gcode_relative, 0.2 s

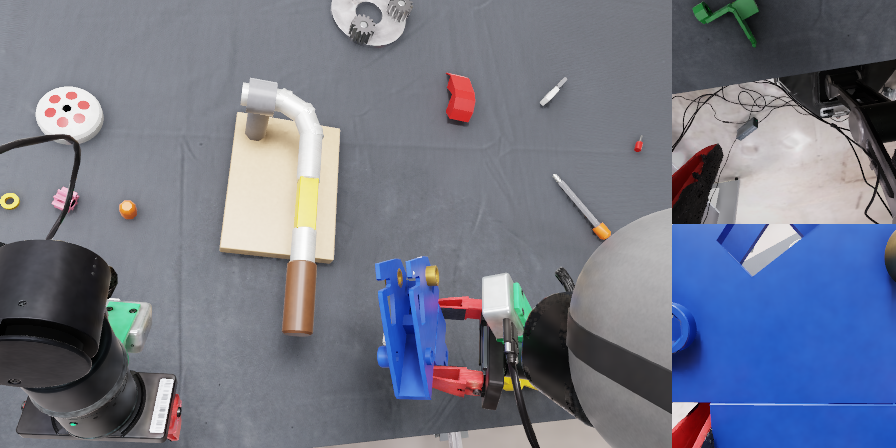R 191 -5 219, 23 89 -39, 87 -37 -33, 64. L 135 276 170, -31 -5 -95, -14 -99 10, 91. Camera 153 198 700, 31 -25 -92, -10 -97 24

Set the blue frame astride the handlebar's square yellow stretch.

T1 G91 G1 X-0.1 Y-0.2 Z0.4 A0.0 B0.0 C0.0 S23.5
